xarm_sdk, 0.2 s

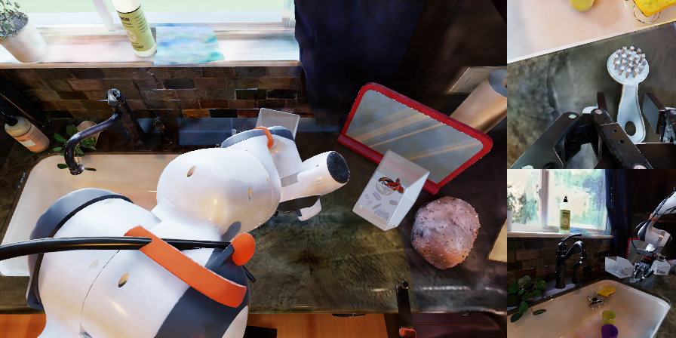R 506 -155 21, 11 43 -90, 99 -15 5, 42. Camera 165 -171 850, 47 7 -88, 13 -99 -1
arm.set_servo_cartesian([505.7, -155.5, 20.7, 176.7, -26.2, 82.8])
arm.set_gripper_position(401)

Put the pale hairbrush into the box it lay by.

arm.set_servo_cartesian([512.2, -155.1, 17.3, 176.4, -26.2, 82.8])
arm.set_gripper_position(400)
